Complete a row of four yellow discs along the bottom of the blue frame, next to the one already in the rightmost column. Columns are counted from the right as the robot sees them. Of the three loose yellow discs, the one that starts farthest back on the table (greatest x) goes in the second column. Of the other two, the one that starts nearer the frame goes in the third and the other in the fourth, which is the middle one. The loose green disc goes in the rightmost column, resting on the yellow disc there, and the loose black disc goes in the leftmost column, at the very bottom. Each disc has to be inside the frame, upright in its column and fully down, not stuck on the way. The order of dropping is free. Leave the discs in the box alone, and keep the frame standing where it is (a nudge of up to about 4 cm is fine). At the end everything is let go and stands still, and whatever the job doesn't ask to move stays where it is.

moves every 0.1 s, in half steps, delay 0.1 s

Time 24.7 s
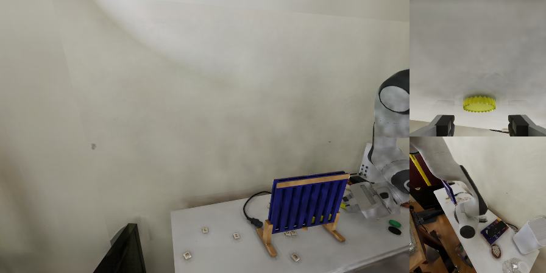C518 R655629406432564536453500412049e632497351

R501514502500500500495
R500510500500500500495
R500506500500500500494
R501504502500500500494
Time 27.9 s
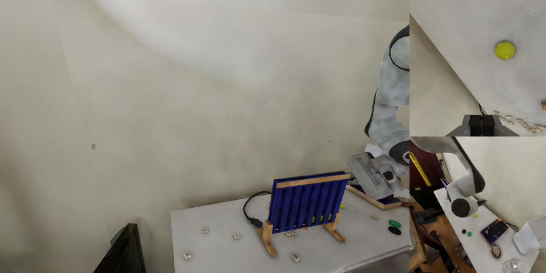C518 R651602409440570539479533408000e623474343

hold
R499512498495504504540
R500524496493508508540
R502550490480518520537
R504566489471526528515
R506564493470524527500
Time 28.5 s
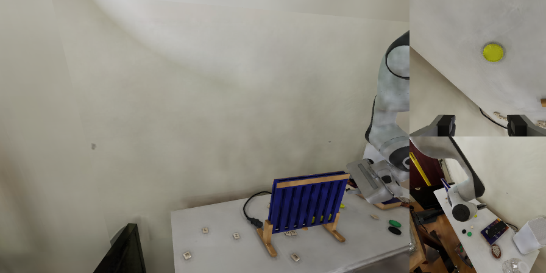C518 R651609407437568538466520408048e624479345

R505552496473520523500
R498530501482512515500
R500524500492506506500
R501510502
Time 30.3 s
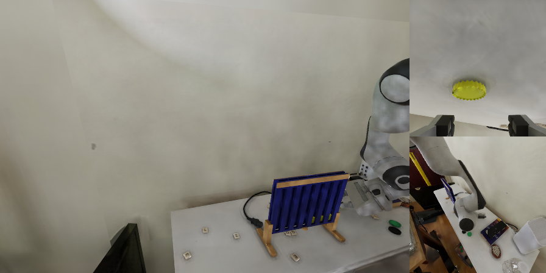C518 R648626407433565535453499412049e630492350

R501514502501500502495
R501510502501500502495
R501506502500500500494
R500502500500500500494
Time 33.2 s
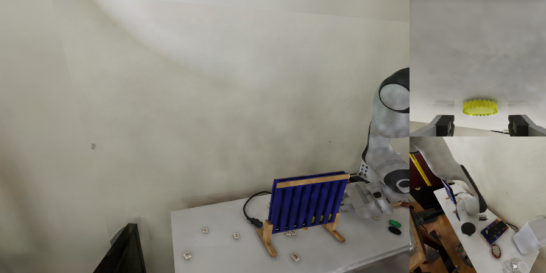C518 R651629408432564536453500412049e632497351

R501510502500502500495
R501508502500502500495
R500504500500500500494
R500500500500500500494
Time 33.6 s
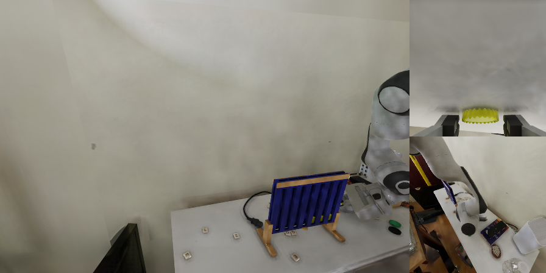C518 R651631408433564536452500412041e632498351

R500500500500500500494
R500500500500500500494
R500500500500500500495
R500500500500500500494
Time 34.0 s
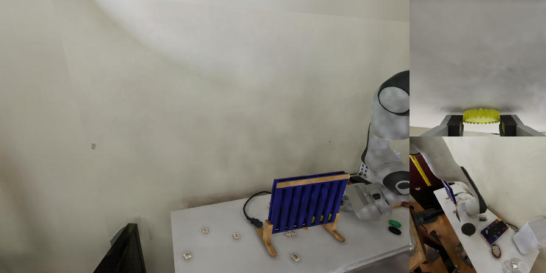C518 R651631408432564536452500412032e632498351

R500500500500500500494
R500500500500500500495
R500500500500500500495
R500500500500500500507
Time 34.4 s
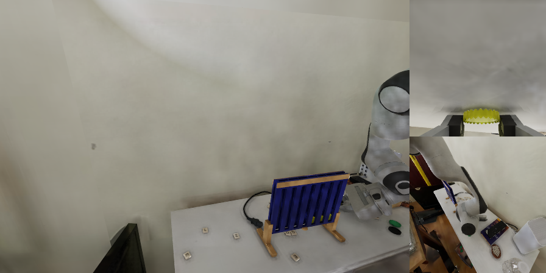C518 R651631408432564536452500412031e633498351

R502486499
R502472499
R497432499504496498500
R492406497506492495500
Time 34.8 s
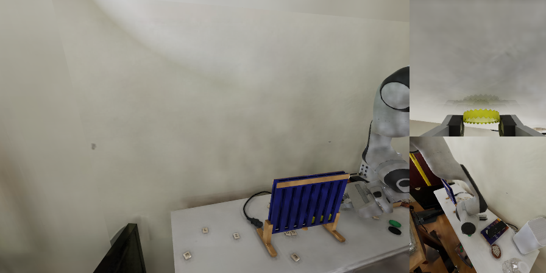C518 R652627409432564536453501412031e632493350

R479382496526494475500
R470376496543498459500
R451378485544504443500e426358413
R445380485542506433500e426372399
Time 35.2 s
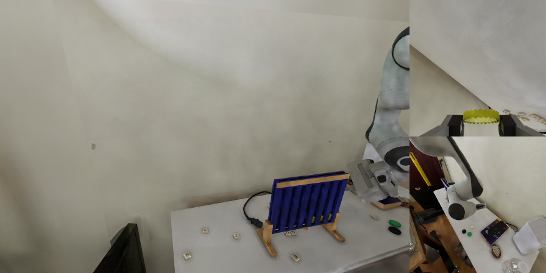C518 R646600409449569551462536415031e622469338

R438388480531506427500
R429396475521504425500
R427414469513478433500
R430426470510452440500
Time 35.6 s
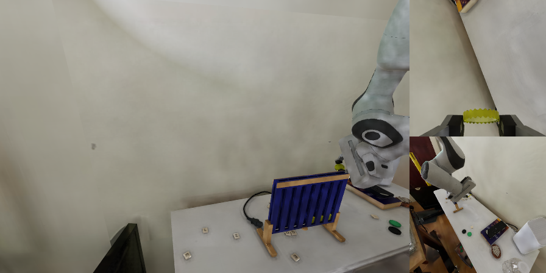C518 R634580405483576563490562422031e609451320

R447440465509442448500
R443442460512440449500
R425450450511438451500
R426456448511440451500
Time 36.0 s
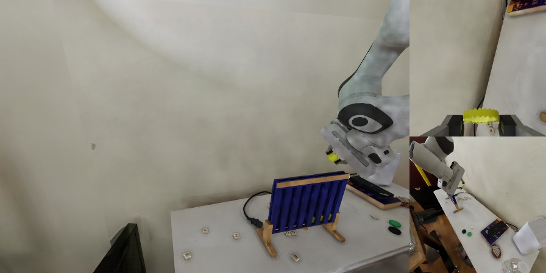C518 R620568397487577562549559436031e603444304

R434462446513440450500
R432468443513438450500
R430478437511440451500
R432484436513440450500e437524390
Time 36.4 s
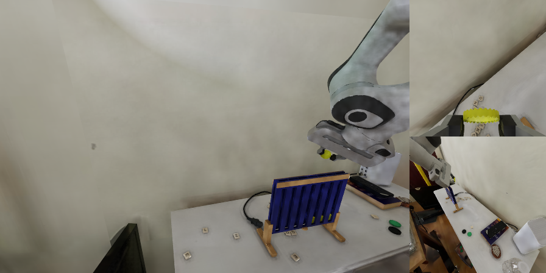C518 R604561385487578562590535475031e596442287

R434494436513446455500e429538383
R434502431511450460500
R447514445506468475500
R460520461504484489500
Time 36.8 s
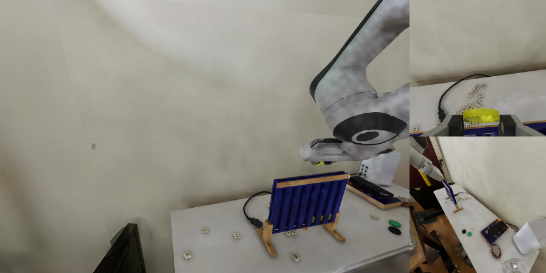C518 R590561371488577562599504515031e585448266

R479522483503494497500e468536464
R489520494e467538471
R496510500
hold
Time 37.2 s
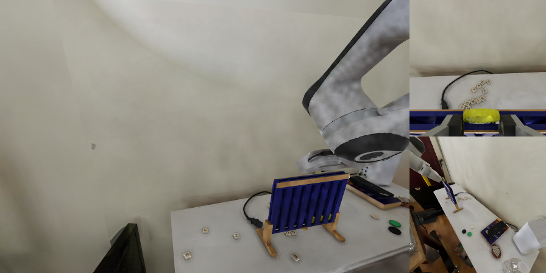C518 R586565367488577563598499520031e580454259

R499496503
R499496503
R498498501
hold
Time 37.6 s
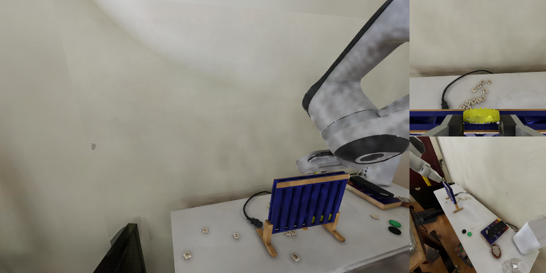C518 R586565368488577563598500520031e579455258

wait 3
R500506500
R500512500
R500512500
R501512502
R499512503e481526487
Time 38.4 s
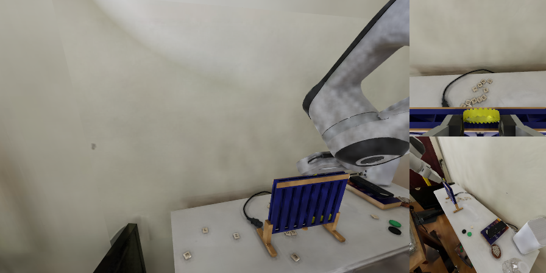C518 R586566367487577563598500520031e578456258

R500514504e478530486
R499514503
R499510498
R500508500
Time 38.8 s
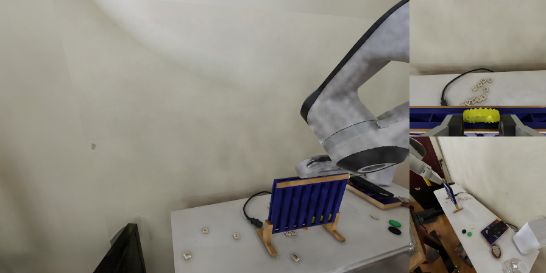C518 R585569367487577563598500520031e575460256

R501506502
R501506502e490516493
R501504502e492514493
hold
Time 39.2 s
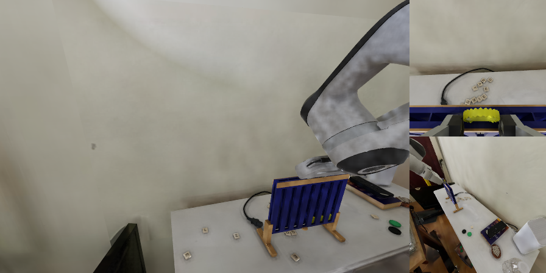C518 R586569368487577563598500520031e575461256

hold
hold
hold
R501500502499500498519
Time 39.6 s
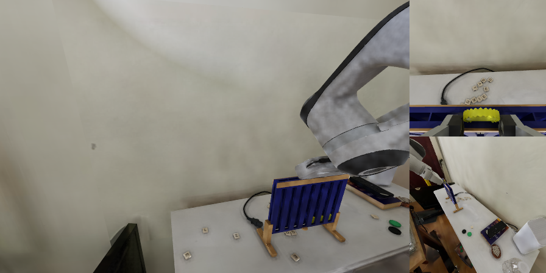C518 R586569367487577563598500520031e574462255

R501500502499500498519
R502486505500500500512
R503474507
R533460529500490500500e517474512
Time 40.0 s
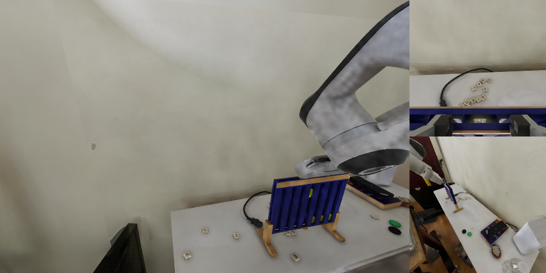C518 R586568368488577563598500520050e574461256

R561458547500480500500e514476527
R602482557499460503500
R619506554498446501500
R631524542488468521500
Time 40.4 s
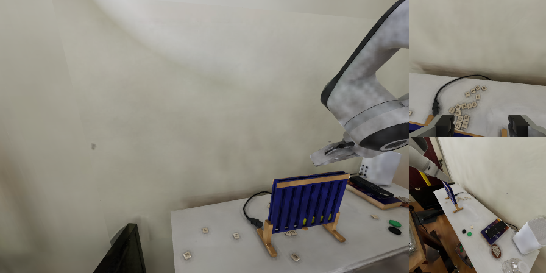C518 R600563377475577559592499540049e577457265

R627530533477492537500
R611534522462516548500
R603538515449534552500
R592544509440540547500
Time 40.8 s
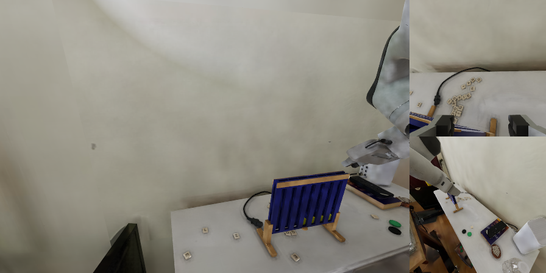C518 R627569383453577544588534534049e584455296

R590544505437540541500
R592548500437538540500
R592550500437538540500e593548618
R589554497432536535500e594558607
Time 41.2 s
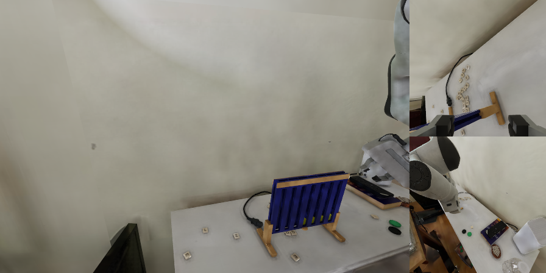C518 R646579382440576525574565482049e601460323

R586556496430534529500
R578560493425530523500
R573566491422530517500
R568568491421528509500
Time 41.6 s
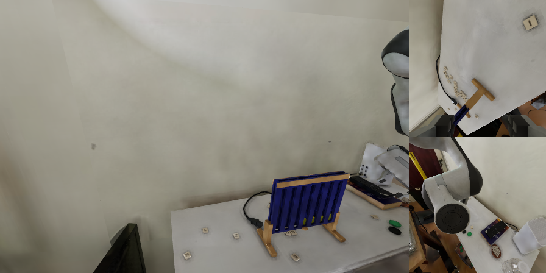C518 R666594378428569499546548425049e621478343

R567568492421526505500e585586543
R553580491436520498500e573582531
R547588492448516493500
R526582490473508493500
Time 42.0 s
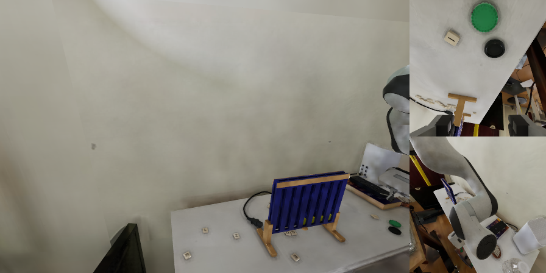C518 R677609375426564481531508405049e633494351

R508570499493498499500
R501540506
R503522503
R502508504
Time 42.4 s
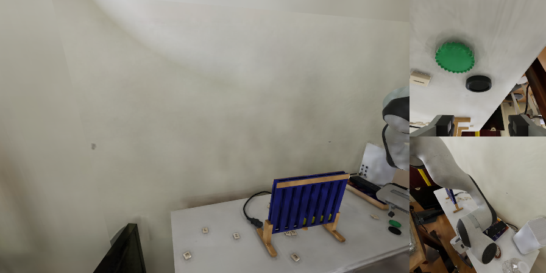C518 R679622374427564476530499405049e637506352

R500502504
R502498505e506492499
R502498504e506490499
R502496504
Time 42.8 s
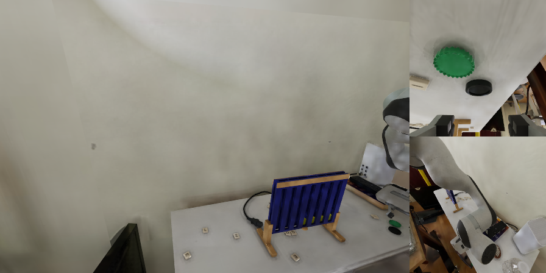C518 R679623374427564476530500405049e638506352

R501496502
hold
hold
R495512498
R488526497
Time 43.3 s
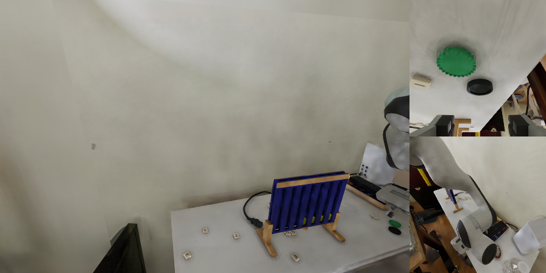C518 R679622374427564477530500405049e639506352

R485534496
R490534498
R496524502
R498520501
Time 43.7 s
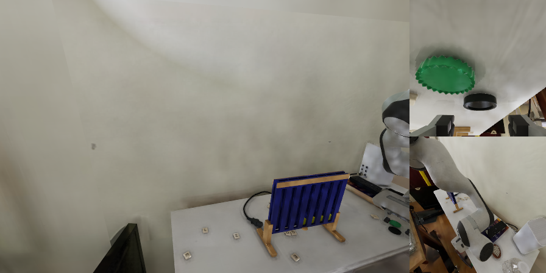C518 R676628373427564476531500405049e638508352

R500514500500502500495
R503510501500500500495e513498501
R501504502500500500494e511496500
R501502502500500500494
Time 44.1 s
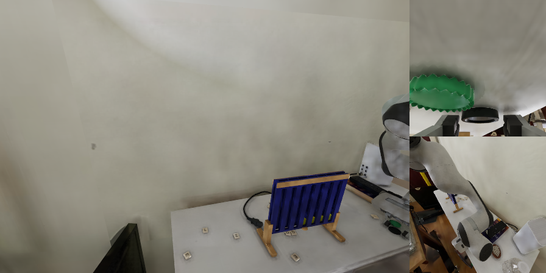C518 R676631373427564476531500405041e639510352

R502500499500500500494
R500500500500500500494
R500500500500500500495
R500500500500500500494
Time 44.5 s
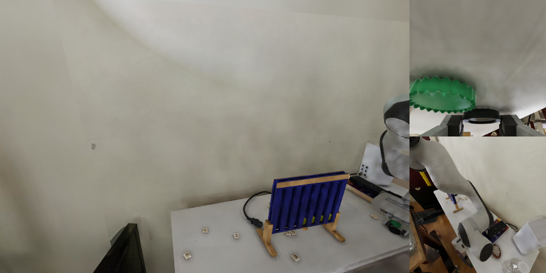C518 R676631373427564476531500405032e640509352

R500500500500500500494
R500500500500500500495
R500486500500500500495
R500470500500500500507
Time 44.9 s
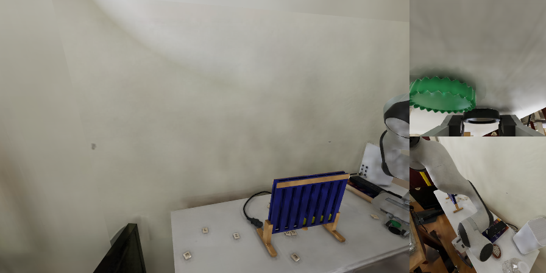C518 R676631373427564476531500405031e640508352

R494430496
R489402494
R470380487502500495500
R457374482503500492500e442370469
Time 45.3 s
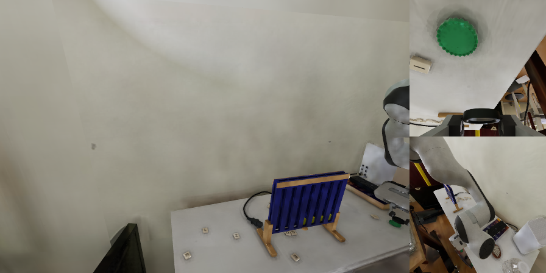C518 R675616373427564477530500405031e635497351

R430382472502500490500e430364452
R420392473502500490500
R405412468502508490500
R393424467502514490500
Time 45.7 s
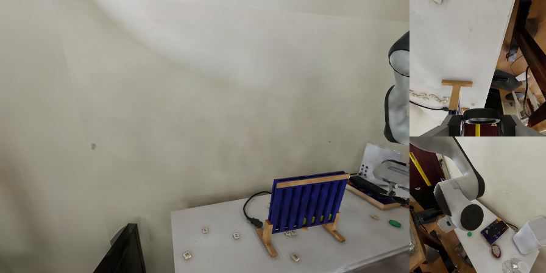C518 R658590369431569479529499404031e620468337

R383434469504538489500
R383438474504556489500e479368360
R383448474533530490500e514370347
R386454477559496484500
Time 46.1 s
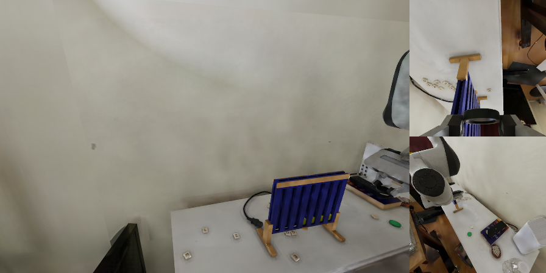C518 R636579364433574500505505400031e613449318

R399464484569478478500
R406472481570466475500
R411472487569462469500
R412472489568462465500
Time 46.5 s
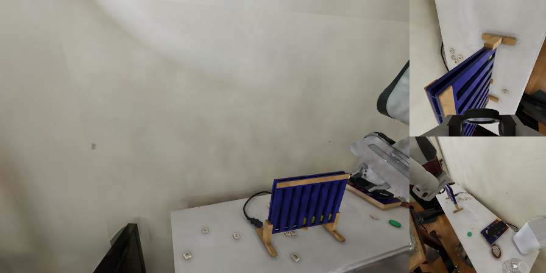C518 R615571361442577526528549417031e625432294

R405474488564460456500
R397474490567456448500
R386472490566454437500
R373470487567448426500
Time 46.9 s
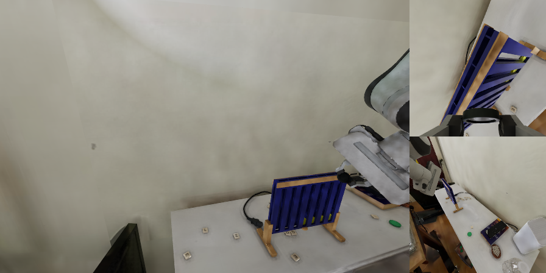C518 R600567360452577542558564449031e628430289

R360470486565440411500e295542371
R339468489564436399500e236584310
R333464499557436402500e247612298
R346470499546442413500e309624329
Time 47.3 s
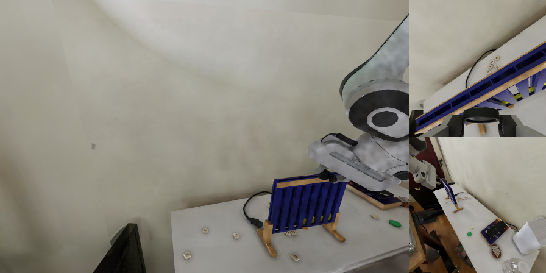C518 R582564359472579554592538492031e605436277

R394494508525464443500e391596420
R441512531507484473500
R481512540500494489500
R488514523
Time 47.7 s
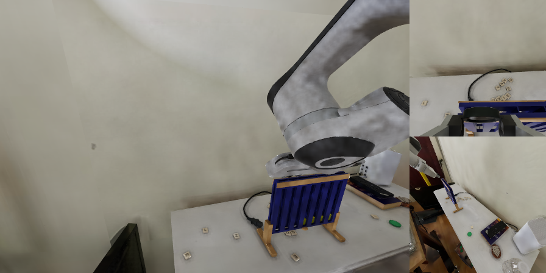C518 R561563363487577563598500519031e580454257

R492512497
R496508495e490514483
Re497508488
hold
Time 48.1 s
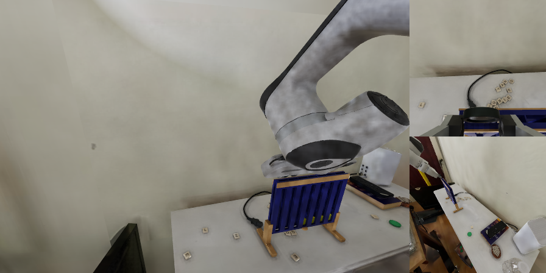C518 R560565362488577563598500519031e578456260

hold
hold
hold
hold
